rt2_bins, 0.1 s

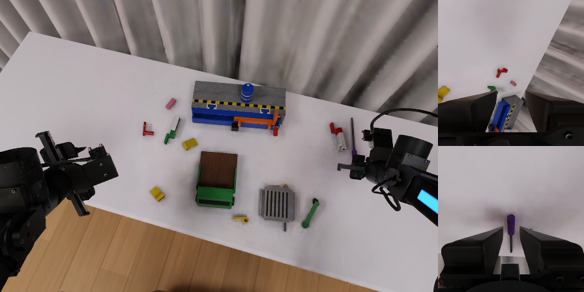R 469 -314 37, 48 4 -88, -7 100 1, 21. L 300 318 199, 71 7 -70, 63 38 67, 38. Camera 149 6 763, 38 7 -92, 20 -98 0

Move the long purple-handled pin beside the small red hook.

0 129 128 126 128 129 128 191 128 128 128 128 128 128 143
